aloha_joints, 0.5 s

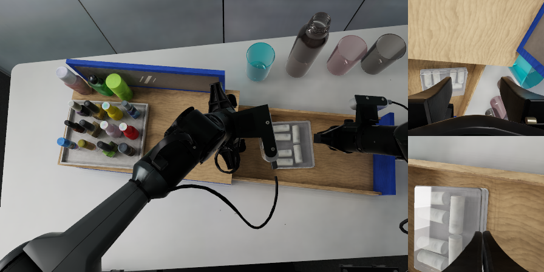R joints -5 108 -48 54 33 -52, 342 -243 58, 25 42 -87, 5 -90 -42, 0. L joints -41 114 -88 1 45 40, 358 -26 173, 31 -27 -91, 95 16 28, 61. Camera 196 -1 780, 22 6 -97, -4 -100 -7
[-0.710, 1.988, -1.541, 0.014, 0.781, 0.699, 0.61, -0.088, 1.880, -0.836, 0.946, 0.571, -0.913, 0.00]

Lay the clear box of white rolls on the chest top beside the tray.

[-0.748, 2.407, -1.924, -0.273, 0.948, 0.923, 0.62, -0.088, 1.880, -0.836, 0.946, 0.571, -0.913, 0.00]
